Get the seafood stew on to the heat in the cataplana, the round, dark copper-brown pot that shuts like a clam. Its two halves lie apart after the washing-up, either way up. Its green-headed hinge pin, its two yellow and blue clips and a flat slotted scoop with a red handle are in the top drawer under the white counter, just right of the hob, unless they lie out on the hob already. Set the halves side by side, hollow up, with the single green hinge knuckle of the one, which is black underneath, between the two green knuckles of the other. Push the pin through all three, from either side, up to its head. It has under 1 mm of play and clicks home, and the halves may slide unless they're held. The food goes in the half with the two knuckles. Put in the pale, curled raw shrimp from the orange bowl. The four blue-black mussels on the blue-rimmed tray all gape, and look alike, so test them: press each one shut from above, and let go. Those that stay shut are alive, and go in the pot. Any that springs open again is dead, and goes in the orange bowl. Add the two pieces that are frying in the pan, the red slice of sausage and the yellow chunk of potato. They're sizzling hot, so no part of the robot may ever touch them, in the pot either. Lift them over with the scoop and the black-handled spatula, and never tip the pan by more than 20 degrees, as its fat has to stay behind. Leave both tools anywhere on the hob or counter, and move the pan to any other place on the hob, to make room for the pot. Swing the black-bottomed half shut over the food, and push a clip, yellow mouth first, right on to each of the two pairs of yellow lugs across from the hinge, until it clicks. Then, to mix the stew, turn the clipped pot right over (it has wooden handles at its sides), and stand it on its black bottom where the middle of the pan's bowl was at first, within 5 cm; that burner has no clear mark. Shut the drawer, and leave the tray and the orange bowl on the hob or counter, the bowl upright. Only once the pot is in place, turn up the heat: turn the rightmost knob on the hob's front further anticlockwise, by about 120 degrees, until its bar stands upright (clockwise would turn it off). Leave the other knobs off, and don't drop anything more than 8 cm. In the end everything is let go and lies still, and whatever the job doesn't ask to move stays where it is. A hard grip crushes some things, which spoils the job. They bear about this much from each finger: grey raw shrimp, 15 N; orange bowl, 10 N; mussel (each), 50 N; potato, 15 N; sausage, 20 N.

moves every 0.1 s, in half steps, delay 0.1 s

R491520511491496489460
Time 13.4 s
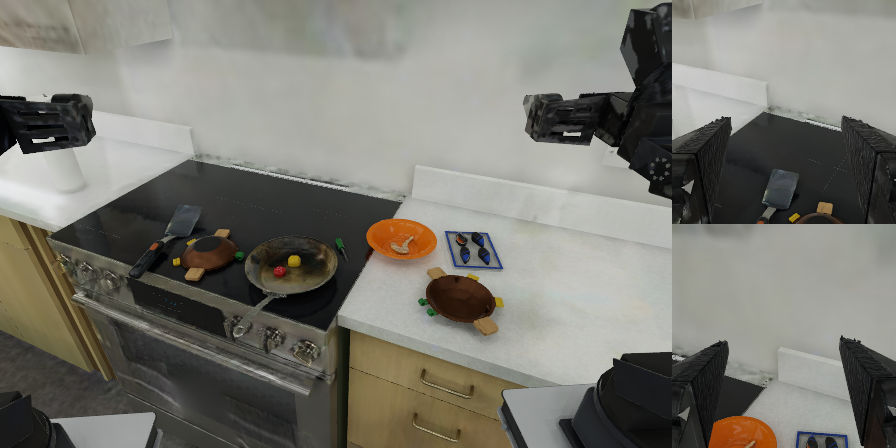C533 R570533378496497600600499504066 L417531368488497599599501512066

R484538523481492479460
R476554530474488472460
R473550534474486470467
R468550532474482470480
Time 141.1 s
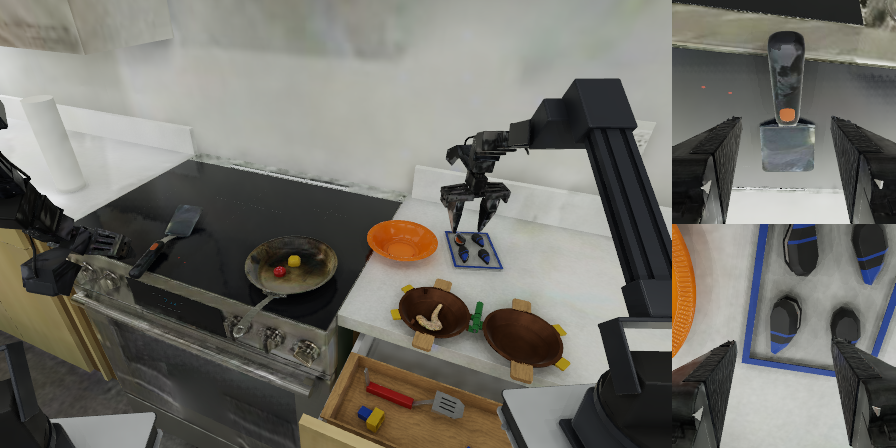C533 R576629443499600509599500513056 L386627418512581557402500521053

hold
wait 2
R501512490500504500481
R503526480500506500481
R506544476498508500489
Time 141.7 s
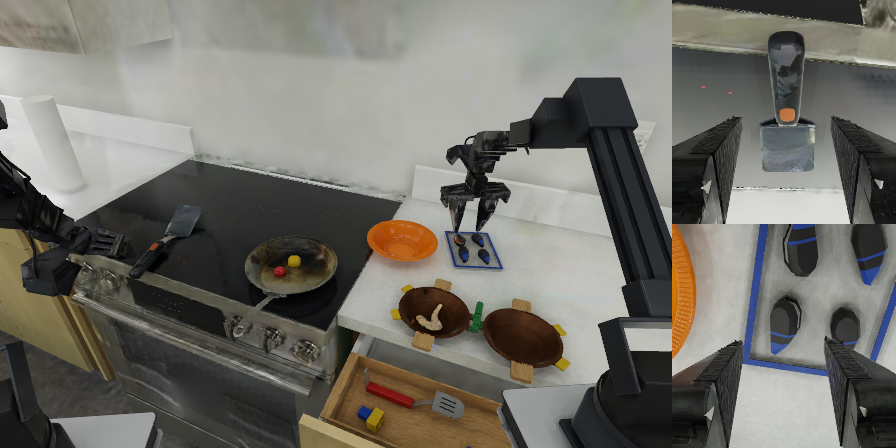C533 R576630442499600510599500512038 L386627418512581557402500521053

R504554478498510500500
R503542484498508500500
R503550484
R503556484494502500500
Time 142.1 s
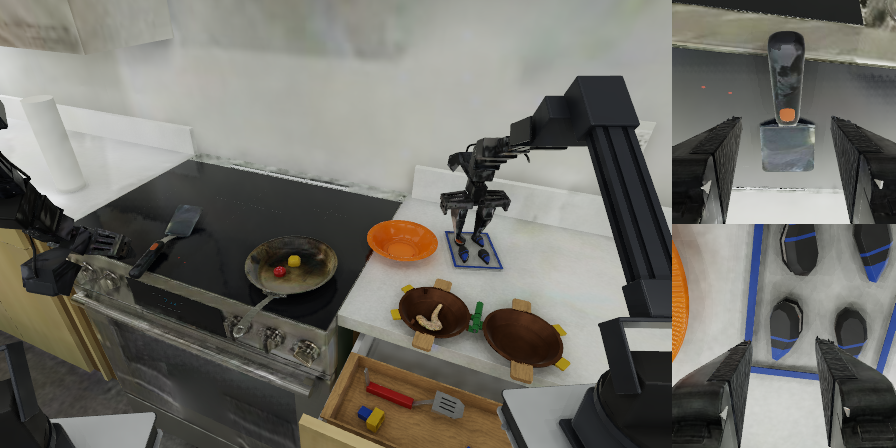C533 R576634442499599512600500508037 L386627418512581557402500521053

R503560484494502500500
R503556486494502500500
R503548488
R503546488
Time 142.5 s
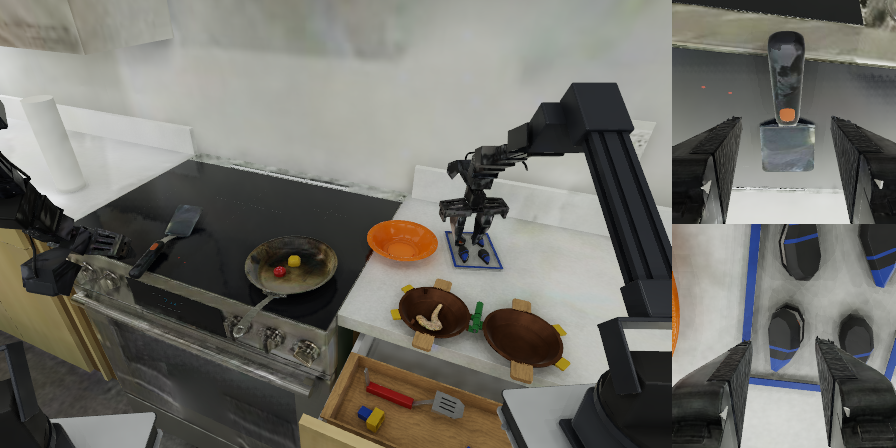C533 R576638442499599511600500508037 L386627418512581557402500521053

R503544488
R503544490
R503542490
R503536488
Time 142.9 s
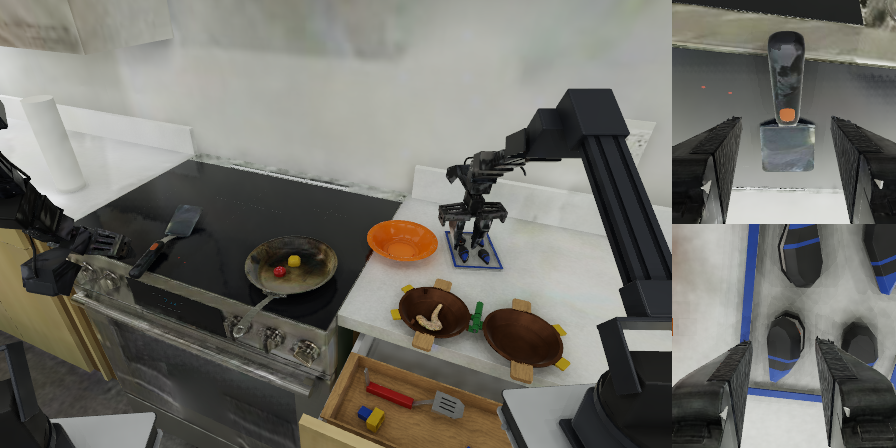C533 R576641442499599511600500508037 L386627418512581557402500521053

R503532488
R503528486
R503530486
R503526488
R503528486
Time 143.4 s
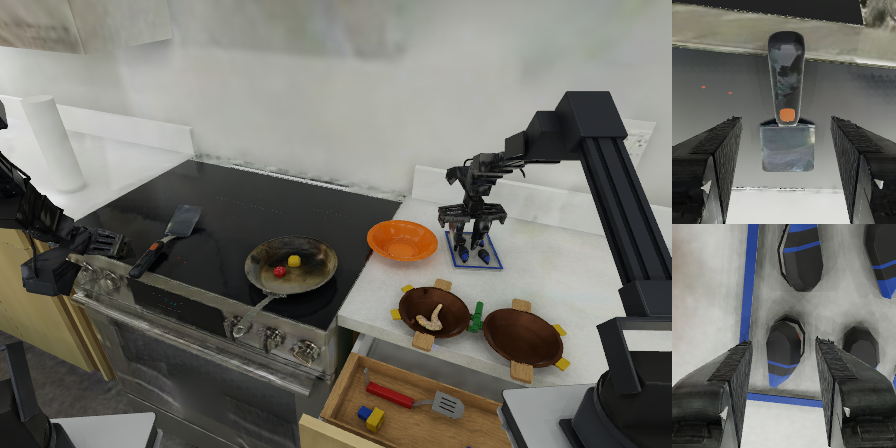C533 R576643442499599510600500508037 L386627418512581557402500521053

R503520490
R502512494
R500508494
R500504498
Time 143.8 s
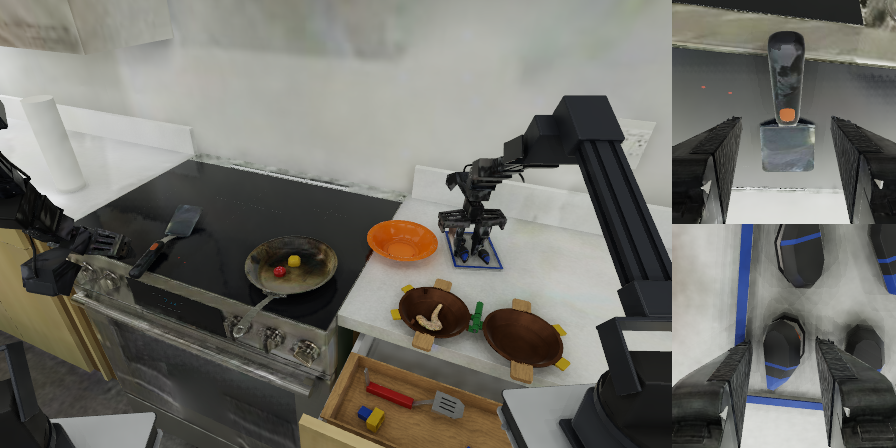C533 R577645441500600509600500508037 L386627418512581557402500521053

hold
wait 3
R500500500500500500477
R500500500500500500476
R500500500500500500487
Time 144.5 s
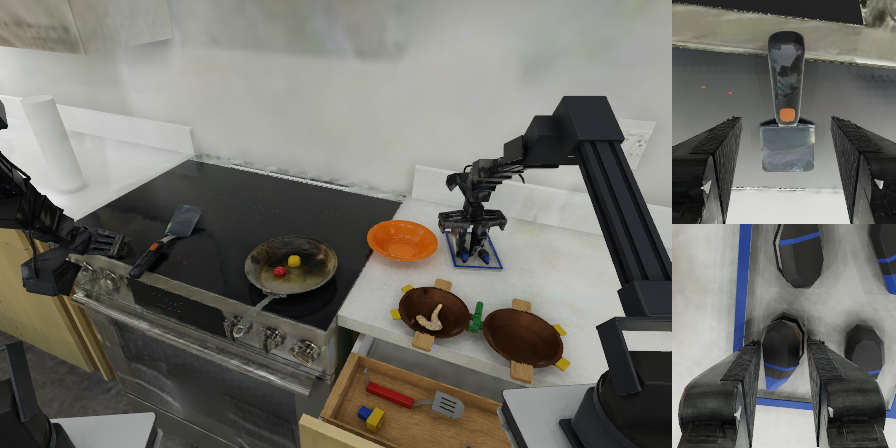C533 R577645441500600509600500508023 L386627418512581557402500521053

R500500500500500500491
R498500500500500500491
R500500500500500500491
R494454500
R488410501
R449388510508494501490
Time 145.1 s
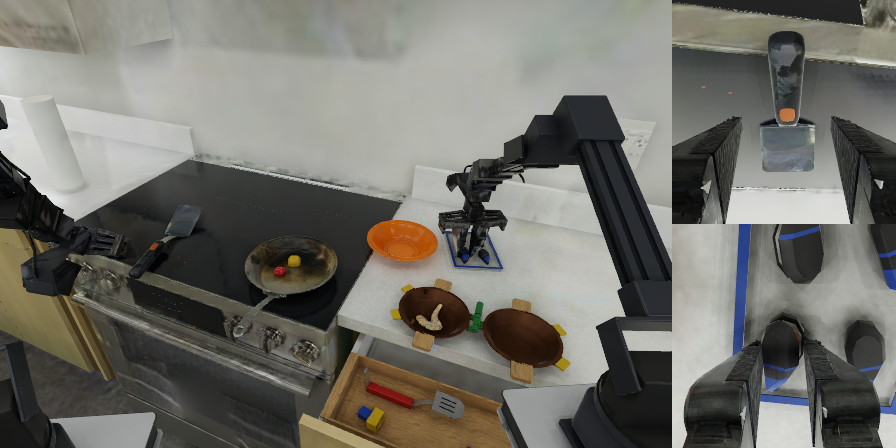C533 R577639440500600508600500507023 L386627418512581557402500521053

R416388524518488501490
R392422522518482501490
R388446520516482501490
R400460519514484501490
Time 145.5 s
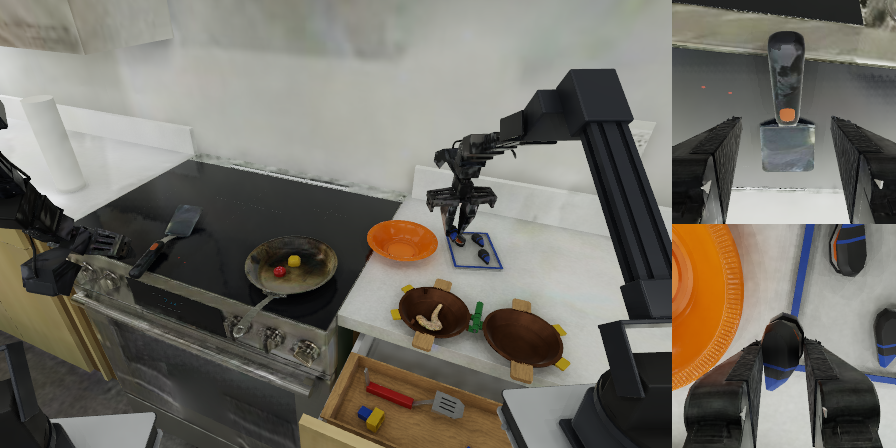C533 R563630442498599514599500513023 L386627418512581557402500521053

R410468520514488501490
R410472522516488503490
R410472526516486503490
R410490524514488503490
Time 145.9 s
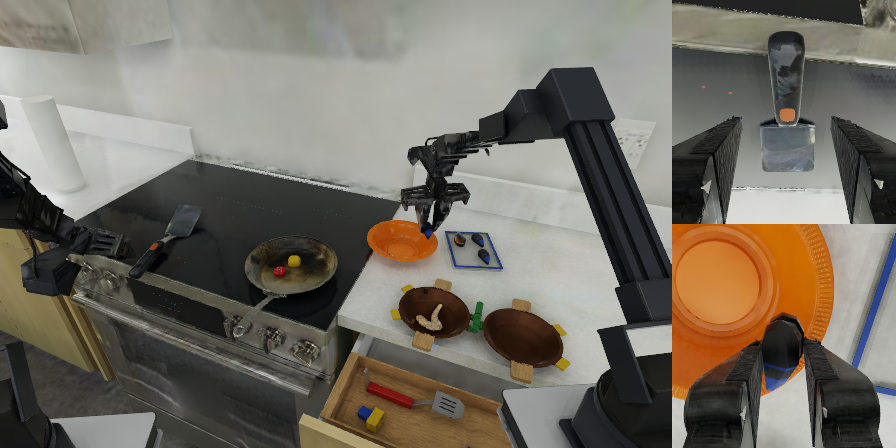C533 R548628445496598521598499520023 L386627418512581557402500521053

R416516522512490503490
R421534514508490503490
R445524510506492502490
R465524508504494500490
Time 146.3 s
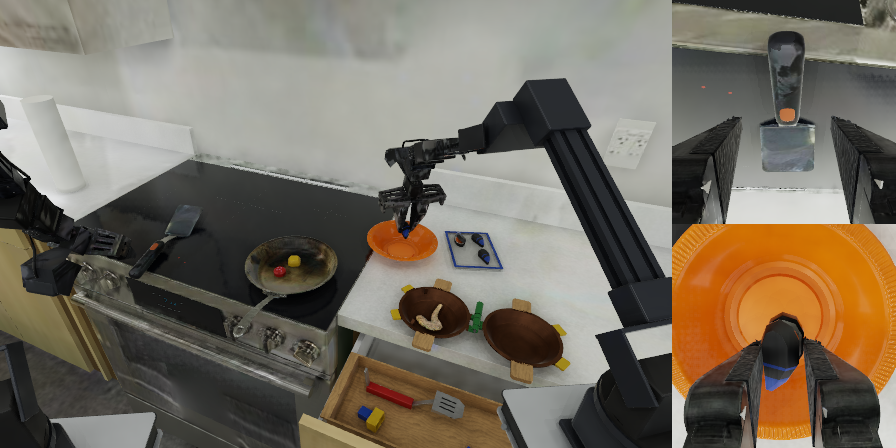C533 R538633447494597524597500524023 L386627418512581557402500521053

R480530505
R486532505
R484526505
R484520505
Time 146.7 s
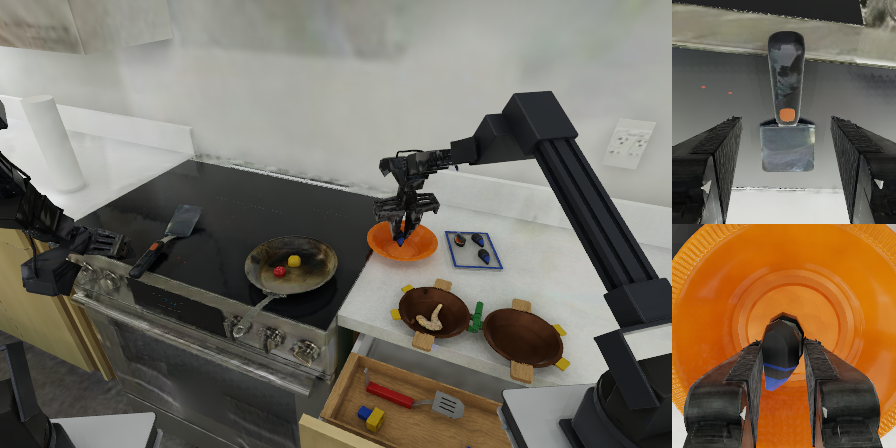C533 R538638447495597524597499524023 L386627418512581557402500521053

R484516505
R484512505
R484510505
R484510505
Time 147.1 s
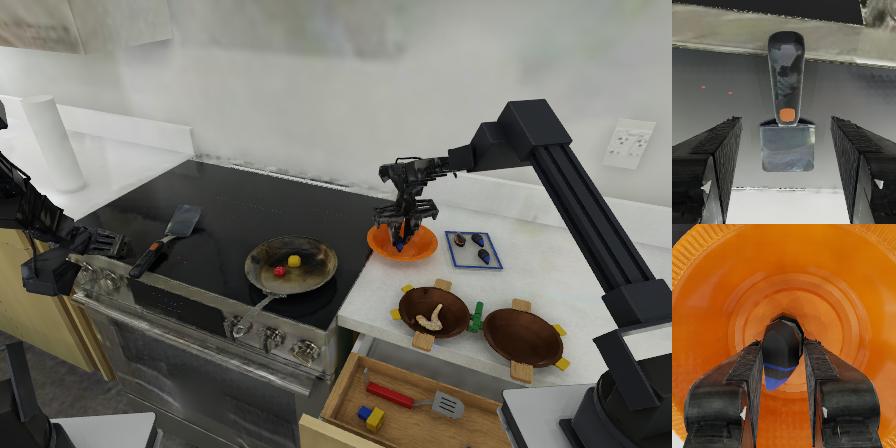C533 R538642448495597524597499524023 L386627418512581557402500521053

R482510503
R484506503
R484500503
R482494503
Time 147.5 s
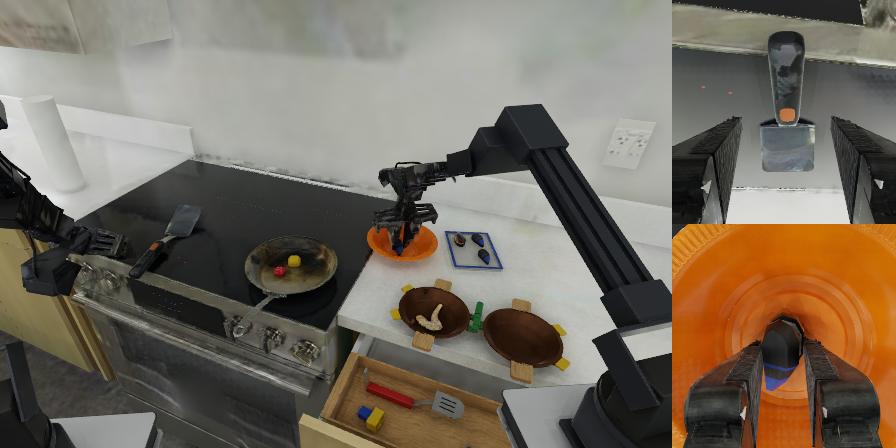C533 R538644448495597524597499524023 L386627418512581557402500521053

R482494503
R482494503
R482494501
R486494503
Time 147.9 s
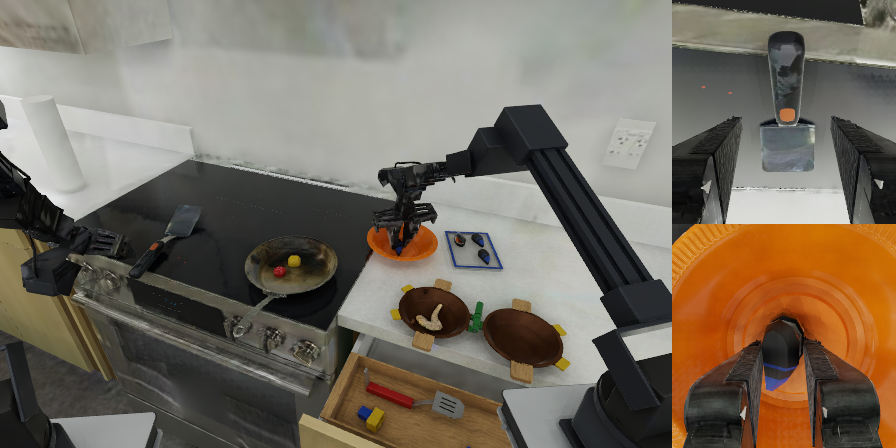C533 R537644448494597525597499525023 L386627418512581557402500521053

R492496501
R498496502
hold
hold
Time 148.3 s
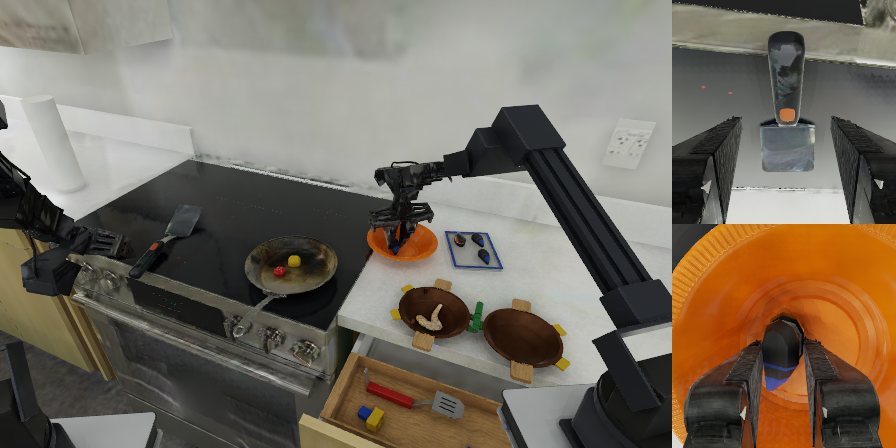C533 R536643448494597525597499526023 L386627418512581557402500521053

R502498502500502500514
R502500500500502500511
R502498502500500500507
hold
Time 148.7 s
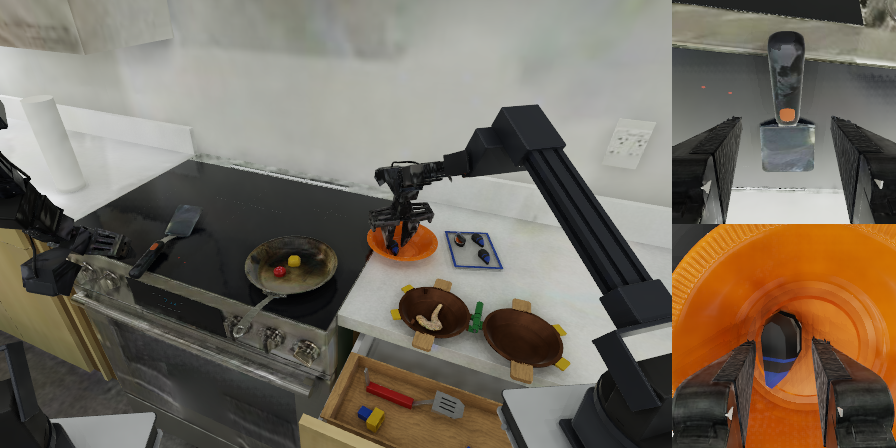C533 R536643448494597525597499525033 L386627418512581557402500521053

hold
hold
R506460500
R514418501
R539412509504498502500
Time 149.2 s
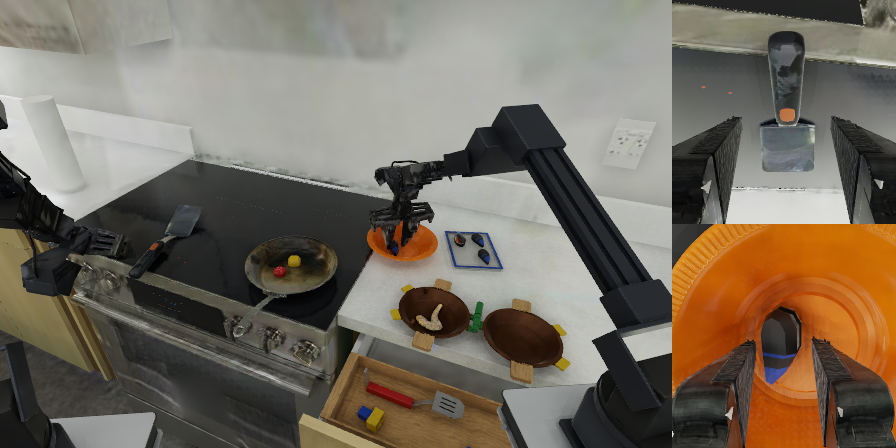C533 R536640447494597523597499526033 L386627418512581557402500521053

R563428517506496504500
R571460513
R581472516504504502500
R581478514504502502500
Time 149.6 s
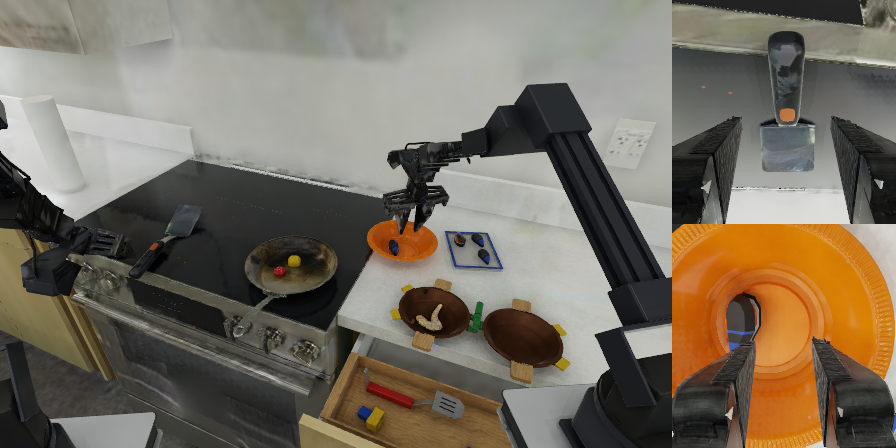C533 R548632449493597525596500528033 L386627418512581557402500521053

R583478516506502502500
R557478514506502502500
R563478513506502502500
R571478515506500502500
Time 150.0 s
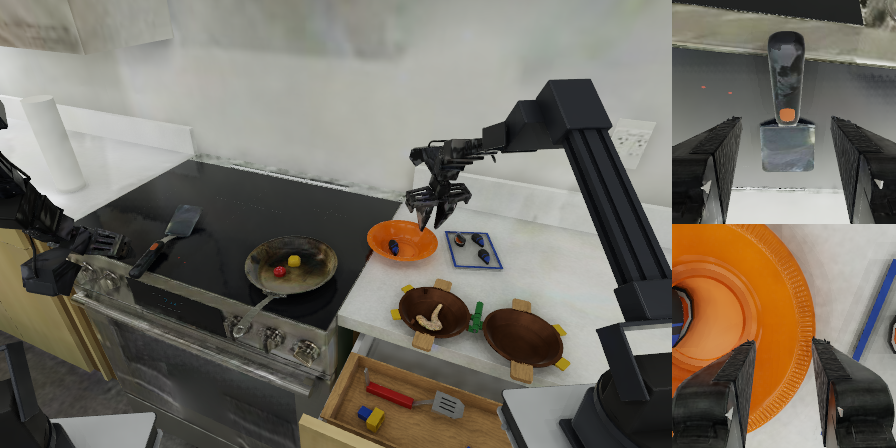C533 R557632451492596527596500528033 L386627418512581557402500521053

R575480513508502503500
R565480513506504502500
R557480512506504502500
R547478511506502500500
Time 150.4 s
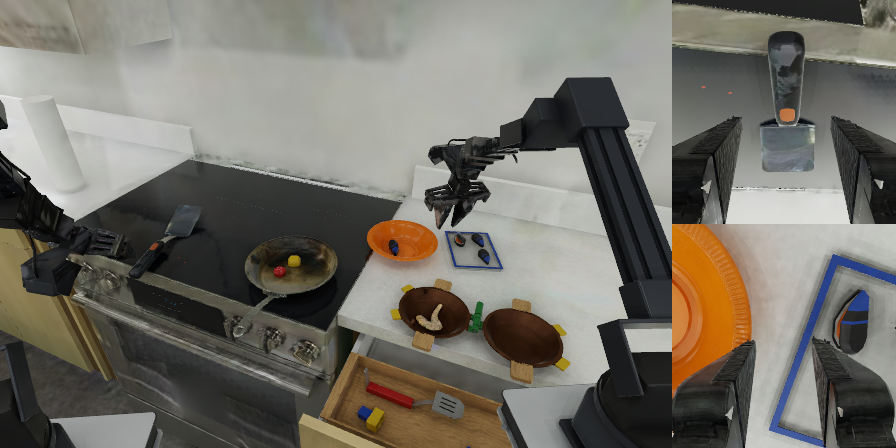C533 R568631452491595528596501527033 L386627418512581557402500521053

R541480511506500500500
R537480511506500500500
R537480511506502500500
R533478512506502500500
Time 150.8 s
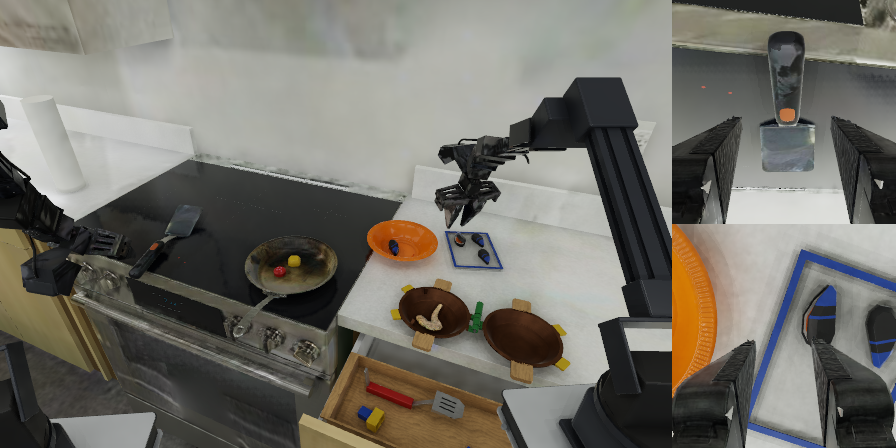C533 R574631453491595530596500528033 L386627418512581557402500521053

R529480510506502500500
R523480512506502500500
R525480512506502502500
R525480510506502500500
